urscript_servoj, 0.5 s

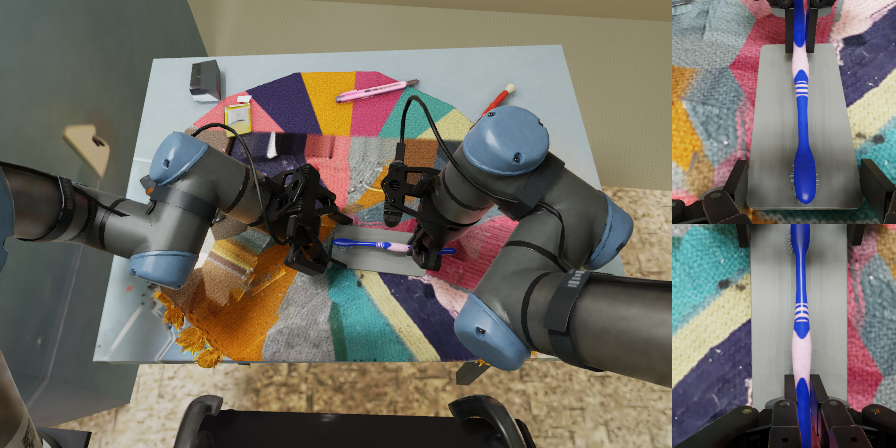R joints -32 -112 -118 -28 96 -29, 388 -56 31, 1 23 -97, 100 -5 0, 12. L joints -103 -119 -130 -10 46 74, 394 57 10, -3 -71 -71, -100 4 0, 75. Camera 61 3 765, 44 8 -90, 9 -99 -5
servoj([-0.5613, -1.9472, -2.0611, -0.4965, 1.6830, -0.5130]) # right
rq_move(221) # right
servoj([-1.8048, -2.0707, -2.2705, -0.1829, 0.7995, 1.2918]) # left
rq_move(36) # left

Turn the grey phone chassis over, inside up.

servoj([-0.6584, -1.8796, -2.0124, -0.6936, 1.6760, -0.9704]) # right
rq_move(255) # right
rq_move(67) # left
